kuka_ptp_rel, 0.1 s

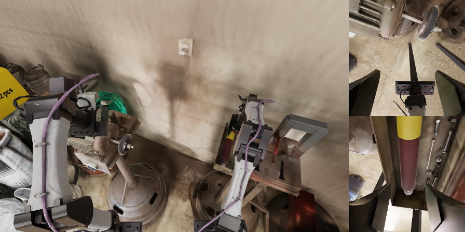R joints -22 139 121 -67 -7 3, 434 -360 1036, 14 8 -99, -40 -91 -13, 54. L joints 12 84 109 -87 6 10, 269 256 1309, 47 -1 -88, 0 -100 1, 87. Camera -92 -43 1823, 65 1 -76, -1 -100 -2

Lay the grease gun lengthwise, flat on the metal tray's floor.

R: PTP_REL {A1 0.01, A2 0.19, A3 0.80, A4 -0.66, A5 0.12, A6 -0.03}
R: GRIP(54.6)
